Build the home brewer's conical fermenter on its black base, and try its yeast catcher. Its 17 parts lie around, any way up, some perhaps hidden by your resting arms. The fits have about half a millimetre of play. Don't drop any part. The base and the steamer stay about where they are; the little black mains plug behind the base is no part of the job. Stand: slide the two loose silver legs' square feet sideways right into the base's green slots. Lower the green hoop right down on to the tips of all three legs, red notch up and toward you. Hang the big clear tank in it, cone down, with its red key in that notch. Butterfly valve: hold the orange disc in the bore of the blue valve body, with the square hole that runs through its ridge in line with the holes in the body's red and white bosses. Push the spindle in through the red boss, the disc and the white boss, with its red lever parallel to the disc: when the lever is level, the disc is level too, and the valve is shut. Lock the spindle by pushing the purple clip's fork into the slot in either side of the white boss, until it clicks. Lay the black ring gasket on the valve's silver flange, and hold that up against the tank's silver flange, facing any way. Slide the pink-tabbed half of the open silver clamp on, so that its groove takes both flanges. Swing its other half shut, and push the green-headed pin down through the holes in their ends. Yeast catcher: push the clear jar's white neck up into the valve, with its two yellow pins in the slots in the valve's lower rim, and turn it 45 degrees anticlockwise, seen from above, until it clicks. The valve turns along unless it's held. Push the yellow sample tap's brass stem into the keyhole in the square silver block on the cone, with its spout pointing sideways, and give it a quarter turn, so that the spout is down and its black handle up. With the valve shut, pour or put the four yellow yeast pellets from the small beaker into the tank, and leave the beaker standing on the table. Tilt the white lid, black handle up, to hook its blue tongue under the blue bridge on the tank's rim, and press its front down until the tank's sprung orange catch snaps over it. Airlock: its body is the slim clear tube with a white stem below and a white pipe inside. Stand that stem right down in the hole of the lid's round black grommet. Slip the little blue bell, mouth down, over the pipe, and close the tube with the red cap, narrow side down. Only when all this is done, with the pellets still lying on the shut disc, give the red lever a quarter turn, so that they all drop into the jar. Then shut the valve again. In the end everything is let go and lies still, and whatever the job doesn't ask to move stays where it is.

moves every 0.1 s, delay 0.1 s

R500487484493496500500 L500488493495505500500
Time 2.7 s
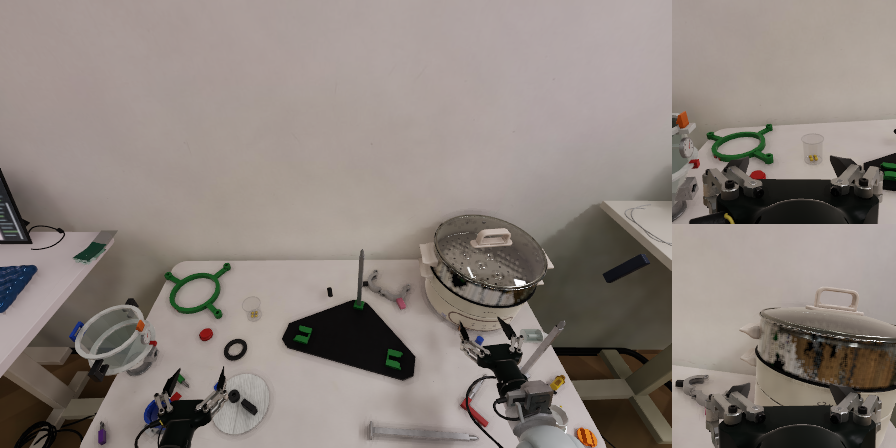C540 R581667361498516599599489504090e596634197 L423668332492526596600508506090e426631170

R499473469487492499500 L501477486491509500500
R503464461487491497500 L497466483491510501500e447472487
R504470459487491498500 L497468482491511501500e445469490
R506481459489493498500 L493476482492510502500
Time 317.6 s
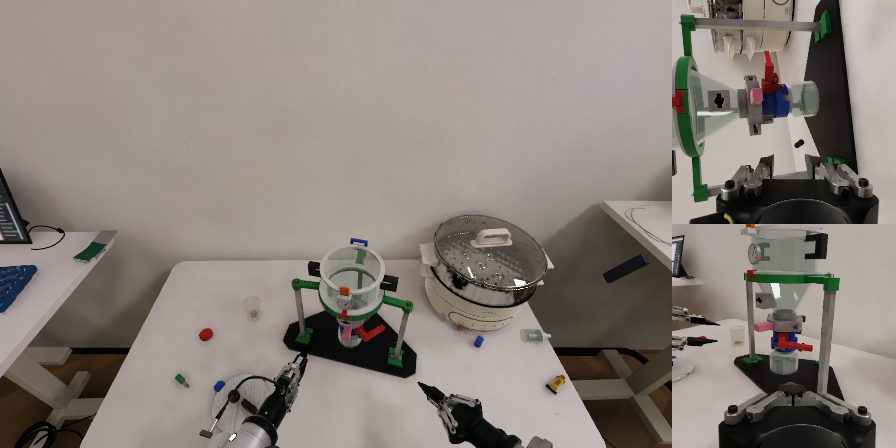C540 R538673325439526575578500563000e631594221 L476676341537531588482595474035e373622236

L468502502491500507500e484480489
L469502501491500507500e487483486
L467505499489500507500
L465505501490500507500
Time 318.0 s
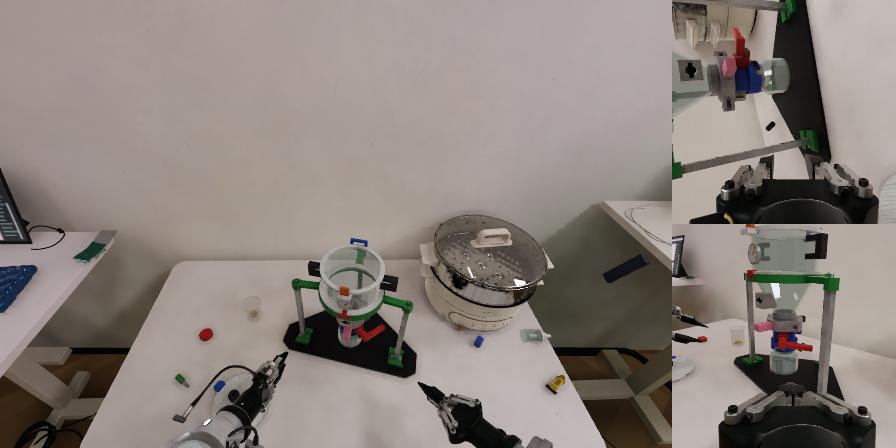C540 R538673325439526575578500563000e631594221 L462680340532548582472587460035e366613234

L468502502491501507500
L466505501490501508500e489481497
L467503503491501508500e492484496
L467504502491500507500
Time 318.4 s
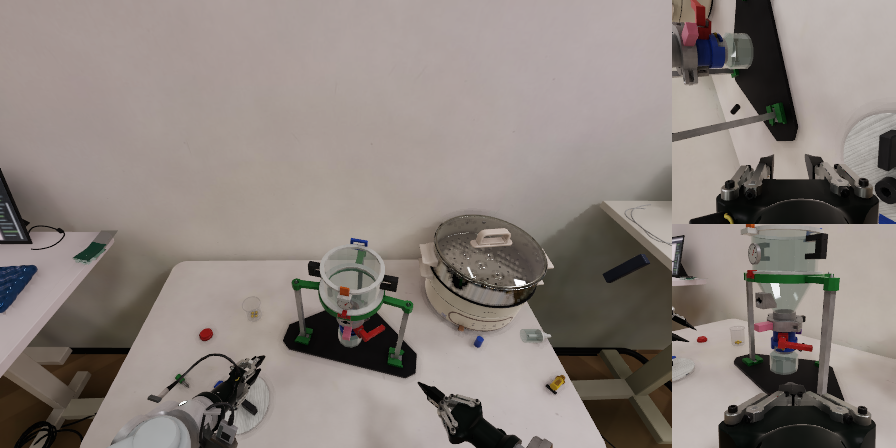C540 R538673325439526575578500563000e631594221 L449683341527562573463577448035e361604234

L465506501490500507500
L466504503491500508500
L465504503491500508500
L465505502490500508500
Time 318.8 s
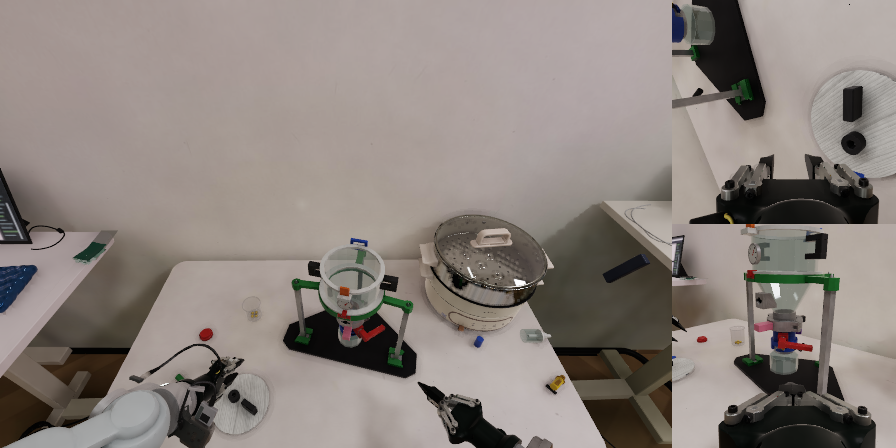C540 R538673325439526575578500563000e631594221 L436687339520575562455564438035e359598235

L464505503491500508500
L465505504491500507500
L463506503490500508500
L464505504491500508500
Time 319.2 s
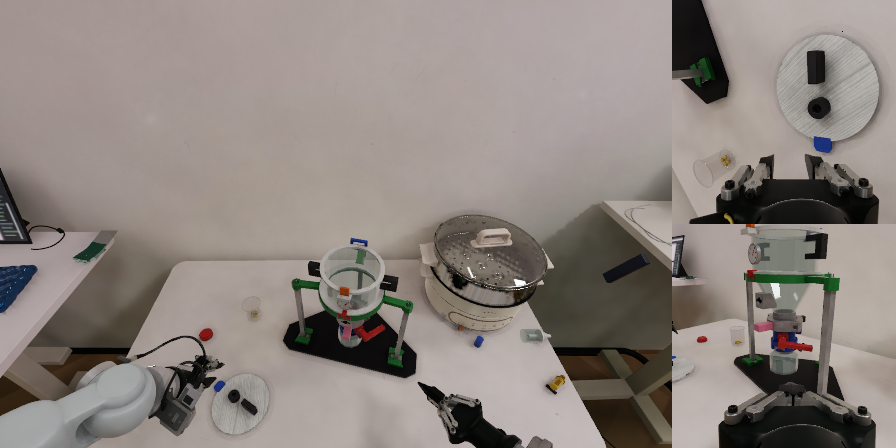C540 R538673325439526575578500563000e631594221 L422690339511586550448548429035e358595237

L465505504491500508500
L464506502490500508500
L468505503491500507500
L480502503495500504500
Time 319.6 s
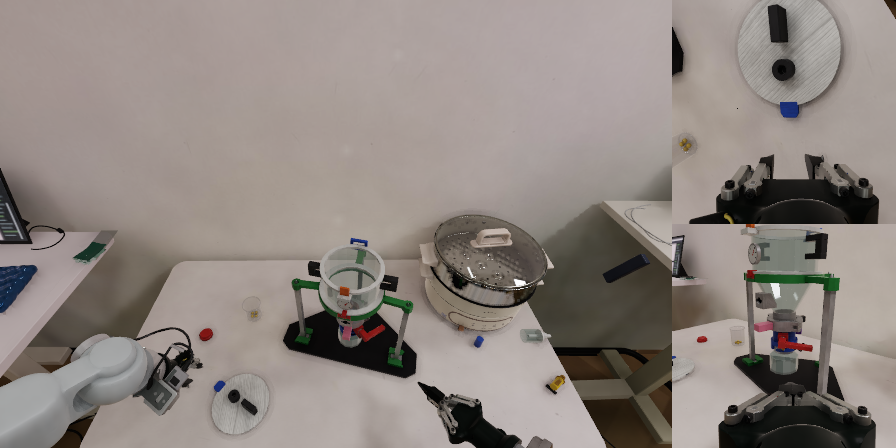C540 R538673325439526575578500563000e631594221 L408693339502593538443532424035e358595240

L484502502496500503500e503507503
L484504500495500504500e504508504
L484503502495499504500
L487502502496500503500
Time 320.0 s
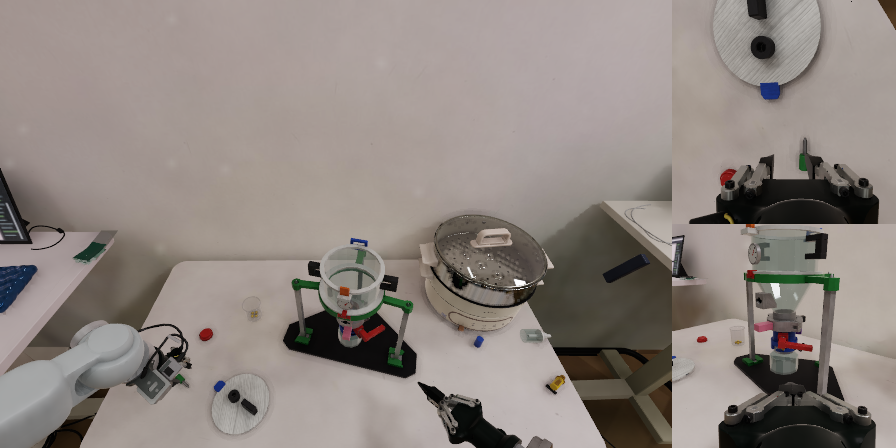C540 R538673325439526575578500563000e631594221 L402695339497595531442523422035e359596242

L490501502497500502500
L491501501
L493501501498500501500
L492501501498501502500
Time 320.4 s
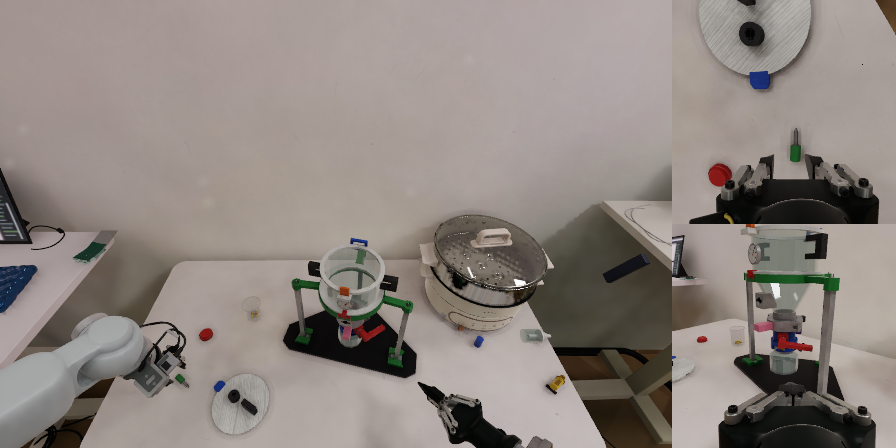C540 R538673325439526575578500563000e631594221 L398695339494596528442519421035e360597243

L493501501498501502500
L494501501498500502500
L497500501
L499499502
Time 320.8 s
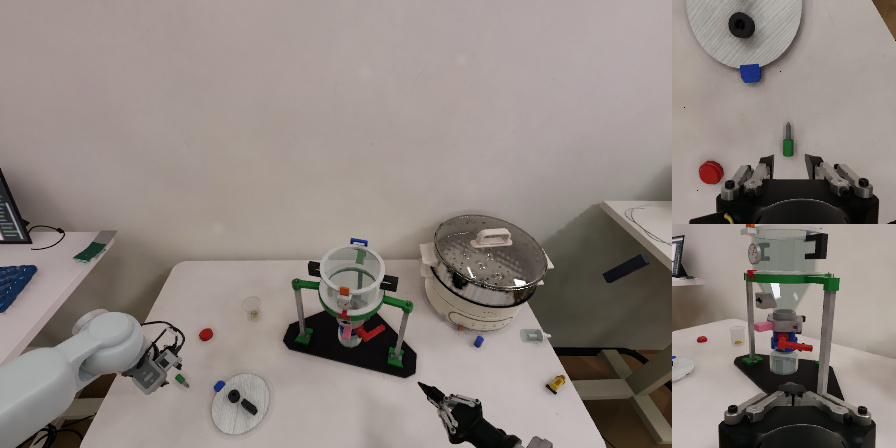C540 R538673325439526575578500563000e631594221 L396696339492597525441516421035e360598244

hold
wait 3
L500507502
L500514503500501500500
L500517503
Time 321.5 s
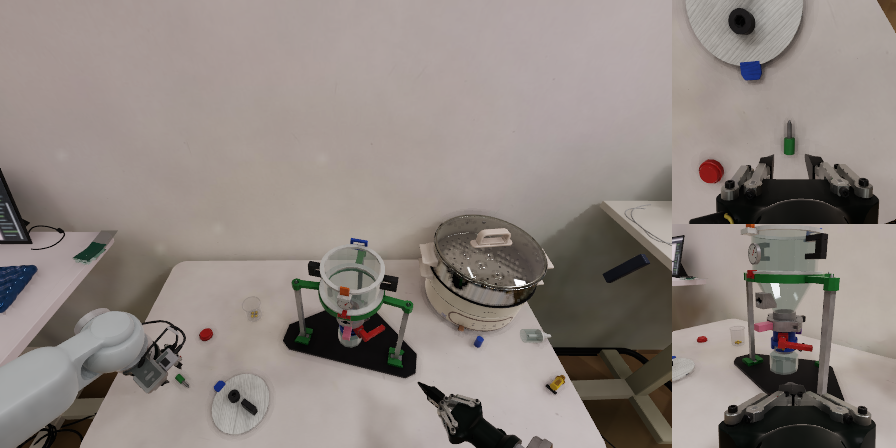C540 R538673325439526575578500563000e631594221 L396698341492596525441516421035e361599245

L498514501500501500500
L498511501
L499510500
L500509501
